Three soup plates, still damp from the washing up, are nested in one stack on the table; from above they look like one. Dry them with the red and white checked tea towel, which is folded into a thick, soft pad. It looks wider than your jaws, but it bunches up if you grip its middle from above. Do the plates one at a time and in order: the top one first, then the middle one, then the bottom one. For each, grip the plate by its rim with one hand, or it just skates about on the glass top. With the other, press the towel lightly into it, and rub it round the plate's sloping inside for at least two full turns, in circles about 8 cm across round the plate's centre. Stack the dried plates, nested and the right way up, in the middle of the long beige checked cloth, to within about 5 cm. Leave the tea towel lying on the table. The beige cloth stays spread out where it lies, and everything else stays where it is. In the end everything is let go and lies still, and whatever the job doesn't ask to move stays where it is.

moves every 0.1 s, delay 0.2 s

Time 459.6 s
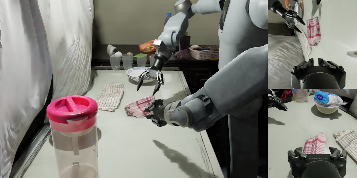C523 R511618528458572445421500561093e574537649 L510620469453542578518591462016e596515379

R499494498
R498495498e497494500
R498495498e497494500
R498495497
R498495496
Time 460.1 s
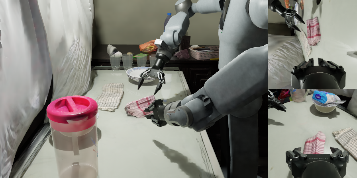C523 R512618529458572446422501562094e574536649 L510620469453542578518591462016e596515379

R498496497
R499497499
R499498500
hold
hold
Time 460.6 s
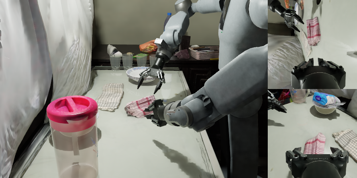C523 R512616528457571445421501562094e574536649 L510620469453542578518591462016e596515379

hold
R495507500496505496493
R491513500492510492493
R489518501492511491495
R490518501493509492500
R494511500496505496500
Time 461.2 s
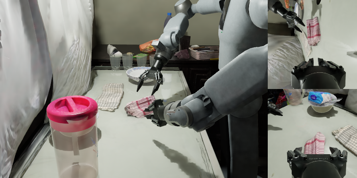C523 R509620528458570443429514569088e574538648 L510620469453542578518591462016e596515379

R496510500
R496511498
R497512498
R499510498
R500508499
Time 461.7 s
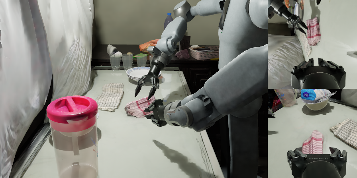C523 R506626528457570442433518572088e573542647 L510620469453542578518591462016e596515379

R500507499
R500507499
R500507498
R500507499
R500507499
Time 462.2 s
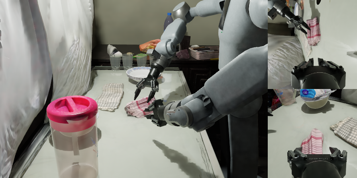C523 R506629527457570443433518572088e572543646 L510620469453542578518591462016e596515379

R500505499500500500460
R501503499500500500460
R501501500500500500460
R501501500500500500460
R500501500500500500460
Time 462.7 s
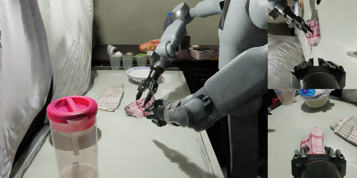C523 R506631527457570442433518572047e572544645 L510620469453542578518591462016e596515379

R501501500500500500460
R501501500500500500460
R500501500500500500460
hold
hold
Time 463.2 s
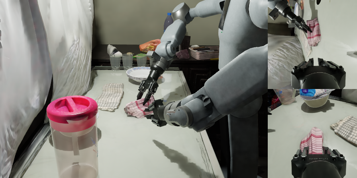C523 R506631527457569442433518572044e572544645 L510620469453542578518591462016e596515379

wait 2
R500498500
R500496500
R500494500
R499493500
R498494500
R498495500
R498496501
R498496501
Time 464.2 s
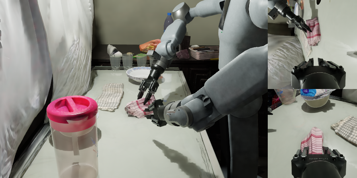C523 R507630526458570442433519572044e572544645 L510620469453542578518591462016e596515379

R497496500
R498496500
R498497500
hold
hold
hold
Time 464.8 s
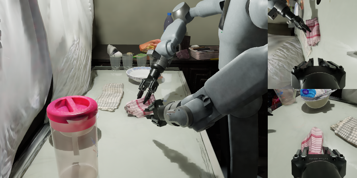C523 R506629527457570442433518572044e573543646 L510620469453542578518591462016e596516379

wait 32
R501489510501502500490 L501500513500501500500
R502478520501504500490 L503500527499502500500
R501481514 L503496524
R502482514500503501490 L502495525501502501500
R503478521501504500490 L502499531500503500500
R502473525501505501490 L504497539500503500500
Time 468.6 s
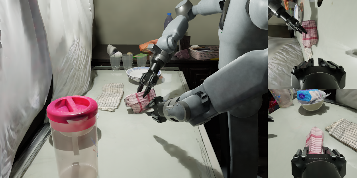C523 R506622534454570445437518576044e578539650 L510621477455543578518590460016e598523379

R501480516500503501490 L501495526
R504485518500503501490 L502495526501502501500
R504483526500504501490 L502499531500503500500
R504481531501505500490 L505497539500503500500
R502486520501504500490 L503497526
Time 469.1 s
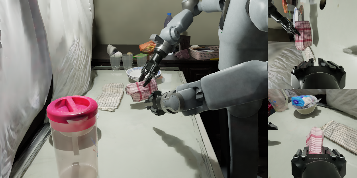C523 R508612546450570450443516580043e589533656 L512621493459544580517590459016e602539381

R503489520500503501490 L503496526501502500500e503529510
R506491528500504501490 L502499531500503500500e502537514
R505490536501506501490 L503496538500503500500
R504493522501503500490 L502497525
R504494522501503501490 L503497526500502501500
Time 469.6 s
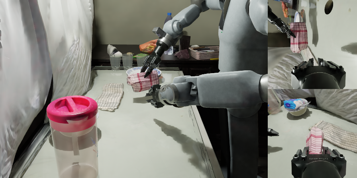C523 R509606561445571455450515585043e603527661 L513621509462545581515589457016e602556387

R505493529500505501490 L503500531499503501500
R506493536501506501490 L505497538501503500500
R504495524501504501490 L503498525
R506496523500504500490 L503499525500502500500
R508495528500504500490 L503500531499503500500
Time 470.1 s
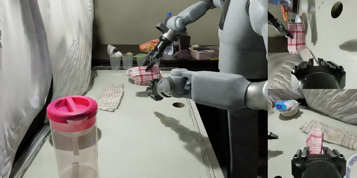C523 R511604574441571460456513589043e618523662 L514621523465545582514589457016e599570395

R508495536501506501490 L503498536
R506496524501504501490 L501500523499501500500
R508497523501504501490 L502500524499502500500
R511497528501504500490 L501500530499502500500e491523526
R512497534501505500490 L504500536500503499500e490525530
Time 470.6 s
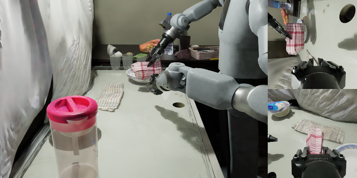C523 R515601588438570465462512592043e632519661 L515621537468547582512588455016e594580404

R507498524501504501490 L502500523
R508498524500504501490e517485495 L501501522499502500500
R512499528500504500490e520480492 L502502529
R515500537502505499490 L504500536500503500500
R510500525501504500490 L503501524
